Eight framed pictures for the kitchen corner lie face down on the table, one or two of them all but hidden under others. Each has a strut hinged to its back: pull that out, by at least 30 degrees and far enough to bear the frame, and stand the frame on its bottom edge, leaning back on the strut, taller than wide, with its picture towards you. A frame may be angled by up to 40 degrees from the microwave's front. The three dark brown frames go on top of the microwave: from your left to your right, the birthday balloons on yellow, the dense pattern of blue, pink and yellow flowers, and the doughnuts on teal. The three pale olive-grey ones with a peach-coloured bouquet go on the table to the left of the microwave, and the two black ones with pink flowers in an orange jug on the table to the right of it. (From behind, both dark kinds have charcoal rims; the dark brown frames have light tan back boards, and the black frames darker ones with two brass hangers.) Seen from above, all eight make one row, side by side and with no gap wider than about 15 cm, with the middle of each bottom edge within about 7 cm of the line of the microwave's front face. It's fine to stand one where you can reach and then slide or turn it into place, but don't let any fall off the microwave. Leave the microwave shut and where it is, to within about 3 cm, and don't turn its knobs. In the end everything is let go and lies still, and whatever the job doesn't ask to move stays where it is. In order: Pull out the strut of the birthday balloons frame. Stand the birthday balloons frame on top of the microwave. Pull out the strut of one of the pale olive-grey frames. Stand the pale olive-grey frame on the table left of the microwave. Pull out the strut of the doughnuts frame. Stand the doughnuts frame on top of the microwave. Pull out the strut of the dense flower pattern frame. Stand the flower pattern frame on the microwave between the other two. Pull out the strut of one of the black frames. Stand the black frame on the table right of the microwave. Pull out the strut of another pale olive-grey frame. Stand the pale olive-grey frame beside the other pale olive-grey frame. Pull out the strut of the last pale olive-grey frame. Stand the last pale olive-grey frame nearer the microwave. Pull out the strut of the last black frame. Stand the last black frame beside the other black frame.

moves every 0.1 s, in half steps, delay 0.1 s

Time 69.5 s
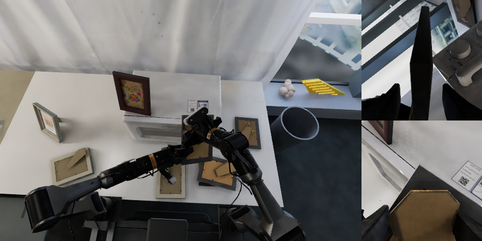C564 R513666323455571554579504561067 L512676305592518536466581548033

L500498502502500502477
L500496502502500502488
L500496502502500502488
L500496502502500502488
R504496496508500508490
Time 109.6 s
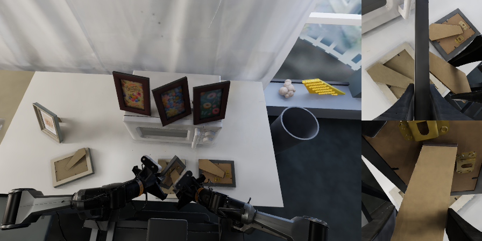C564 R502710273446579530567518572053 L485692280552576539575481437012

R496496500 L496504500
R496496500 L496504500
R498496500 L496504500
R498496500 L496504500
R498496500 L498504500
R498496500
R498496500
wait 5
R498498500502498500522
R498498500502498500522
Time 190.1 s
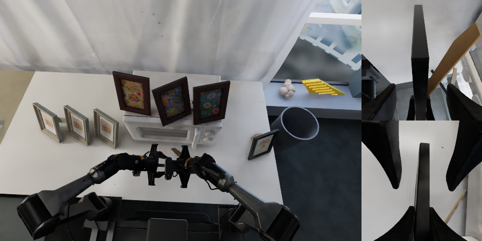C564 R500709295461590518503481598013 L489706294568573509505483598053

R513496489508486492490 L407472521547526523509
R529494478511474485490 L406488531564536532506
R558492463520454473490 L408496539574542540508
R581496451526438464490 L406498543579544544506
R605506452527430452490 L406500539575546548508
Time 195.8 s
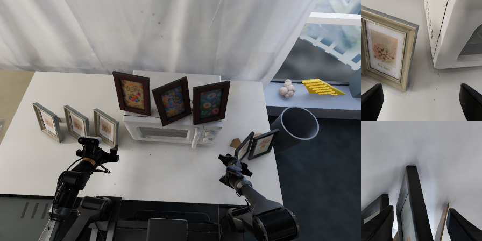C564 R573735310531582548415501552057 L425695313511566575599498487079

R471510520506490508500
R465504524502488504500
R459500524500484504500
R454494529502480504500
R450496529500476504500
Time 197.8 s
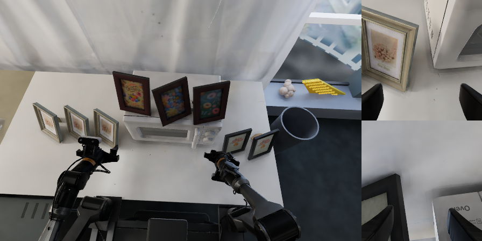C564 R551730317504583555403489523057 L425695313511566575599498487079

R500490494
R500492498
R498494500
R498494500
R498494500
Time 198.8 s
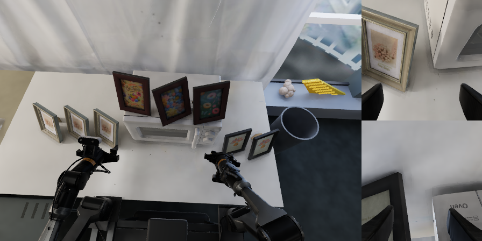C564 R551728316504583555403490522057 L425695313511566575599498487079

R502492496501514510500
R506484492501526518500
R507474484502548534505
R509468475503564546505
R508464471503576556506
R506466470501580560500
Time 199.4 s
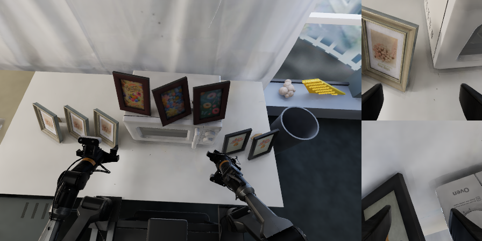C564 R552724313504583556411477540062 L425695313511566575599498487079

R506466470500582564505
R506466470500582566500
R505462476502582566506
R505460480502582566500
R507458488504582566506
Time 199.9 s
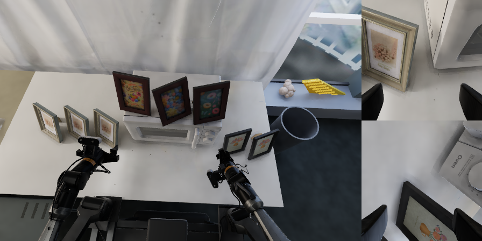C564 R555717306500583555466448578071 L425695313511566575599498487079

R512458491504582566500
R514456497506582566505
R518454501508582566500
R520452505510582566500
R524452507510582566500
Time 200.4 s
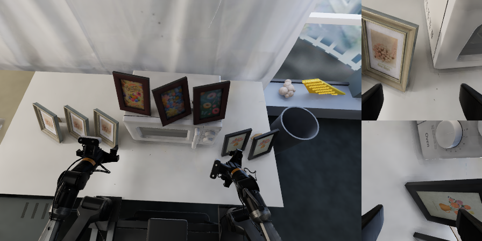C564 R558710302497581559535446576079 L425695313511566575599498487079

R527452508512582565500
R527452508512582565500
R529452508514580567500
R529452508514580567500
R527456508514572561500
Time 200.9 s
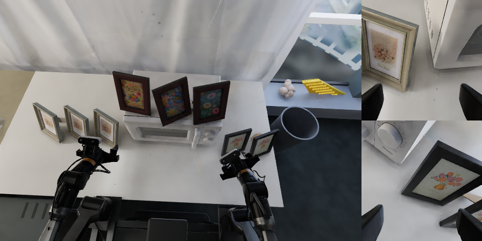C564 R562703302499576565584465541079 L425695313511566575599498487079

R523460509513564555500
R518466507513548543500
R514472505512538535500
R508480506507522522500
R504486506505512512500
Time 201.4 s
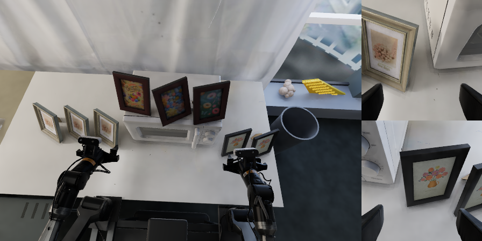C564 R566697302502571570600497500079 L425695313511566575599498487079

R502488506504506506500
R502492506504506504500
R502492506504504502500
R502492506
R502492506
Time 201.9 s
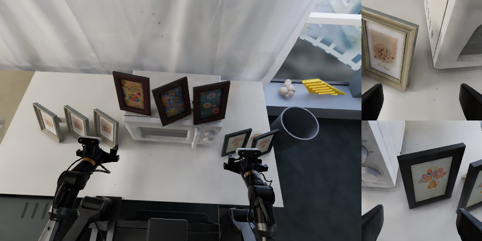C564 R566696302502570571600501496079 L425695313511566575599498487079

R502492506
R502494504
R500496504
hold
hold
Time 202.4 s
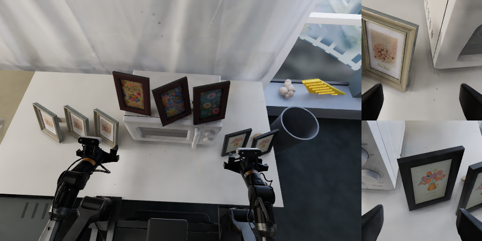C564 R566695303503569572600501496079 L425695313511566575599498487079

hold
hold
hold
hold
hold
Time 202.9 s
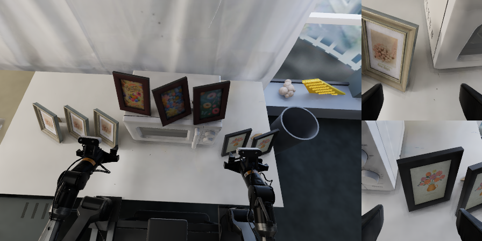C564 R566695303503569572600501496079 L425695313511566575599498487079

hold
hold
hold
hold
hold
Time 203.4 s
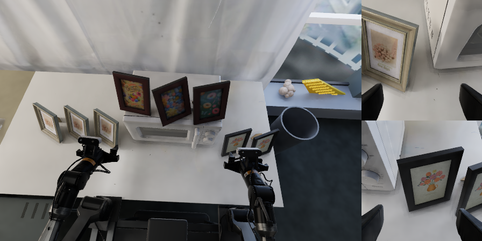C564 R566695303503569572600501496079 L425695313511566575599498487079

hold
hold
hold
hold
hold
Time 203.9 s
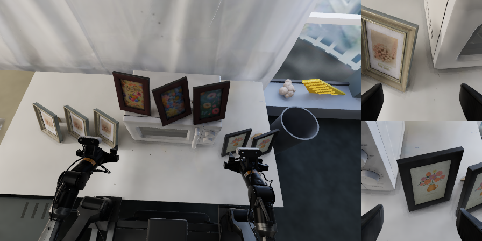C564 R566695303503569572600501496079 L425695313511566575599498487079

done
